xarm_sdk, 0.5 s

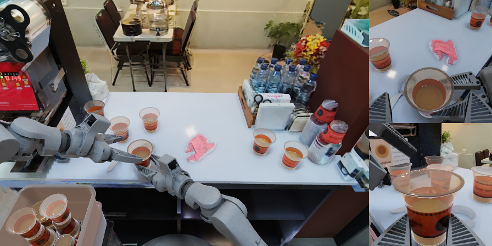R 500 129 73, 67 67 -32, 70 -71 -1, 58. L 485 170 166, 49 -54 -68, -75 -66 -1, 119. Camera -41 -8 787, 73 -2 -68, -1 -100 2
right.set_servo_cartesian([500.1, 129.4, 72.7, -179.1, -71.3, 43.7])
right.set_gripper_position(412)
left.set_servo_cartesian([485.4, 170.5, 166.0, -179.5, -46.8, -48.7])
left.set_gripper_position(840)

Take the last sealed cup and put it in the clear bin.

right.set_servo_cartesian([500.5, 129.6, 73.9, -179.7, -71.4, 44.3])
right.set_gripper_position(387)
left.set_servo_cartesian([492.9, 162.4, 153.1, -179.5, -46.7, -48.6])
left.set_gripper_position(850)
